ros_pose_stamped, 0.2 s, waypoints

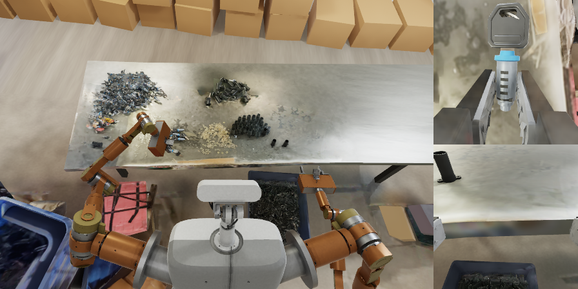R 427 -470 43, 93 -3 -37, -3 -100 0, 84. L 523 259 63, -5 -29 -96, -99 16 0, 12. Camera -130 46 1284, 49 -3 -87, -1 -100 2
right_pose: {position: {x: 0.4272, y: -0.4704, z: 0.0426}, orientation: {x: 0.828, y: -0.011, z: 0.560, w: 0.008}}
right_gripper: {position: 0.0836}
left_pose: {position: {x: 0.5231, y: 0.2589, z: 0.0629}, orientation: {x: 0.640, y: -0.754, z: 0.095, w: 0.112}}
left_gripper: {position: 0.0117}

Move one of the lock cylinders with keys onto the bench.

right_pose: {position: {x: 0.4260, y: -0.4697, z: 0.0407}, orientation: {x: 0.828, y: -0.011, z: 0.560, w: 0.008}}
left_pose: {position: {x: 0.5241, y: 0.2590, z: 0.0771}, orientation: {x: 0.640, y: -0.754, z: 0.097, w: 0.111}}
left_gripper: {position: 0.0048}
